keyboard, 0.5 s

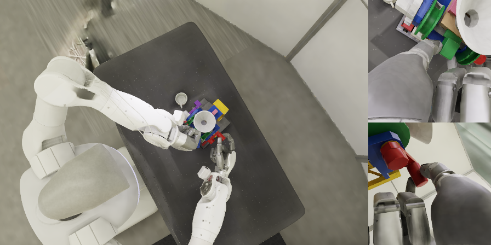R 145 1022 105, -34 -36 87, -52 -70 -49, 15, tips -45 -86 192, -43 -108 192, -23 -77 97, -4 -81 91, 15 -88 82. L 34 1024 123, 50 70 51, 58 17 -80, 20, tips -42 83 195, -41 112 195, -21 75 100, -1 76 94, 18 83 84. Camera 1322, 0 99 16, 100 0 0

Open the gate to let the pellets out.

R> x7 L> d5 w5 x8
